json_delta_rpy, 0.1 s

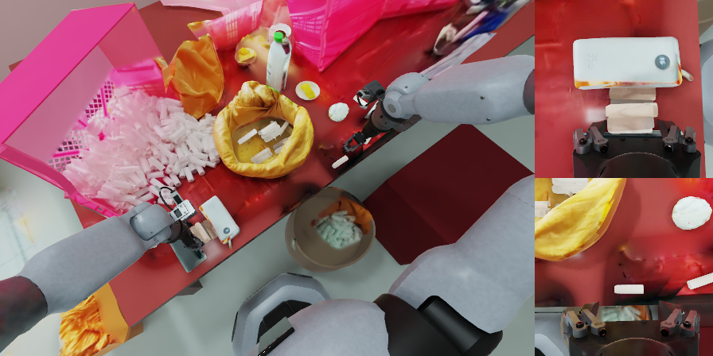R 356 -512 153, 17 0 -98, -1 -100 0, 85. L 441 60 32, 1 -16 -99, -100 -1 0, 73. Camera 173 -32 907, 31 -23 -92, -59 -81 0

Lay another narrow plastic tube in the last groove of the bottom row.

{"right": {"grip": 0.95}, "left": {"position": {"x": -1.1, "y": 0.0, "z": 6.2}, "rotation": {"roll": 0.1, "pitch": 0.1, "yaw": 0.0}, "grip": 0.81}}
